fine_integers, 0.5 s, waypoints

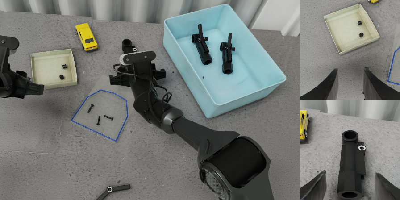R 507 -38 40, 87 17 -46, 19 -98 1, 57. L 361 222 164, 59 -10 -80, -17 -99 0, 27. Camera 0 -3 714, 50 -10 -86, -2 -99 11
50743,-3819,3968,-25910,-2599,-15868,5749,36093,22241,16383,29222,-2543,9756,2705

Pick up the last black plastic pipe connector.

51312,-3346,1656,-26039,-3219,-15651,5766,36091,22226,16376,29217,-2538,9748,2700
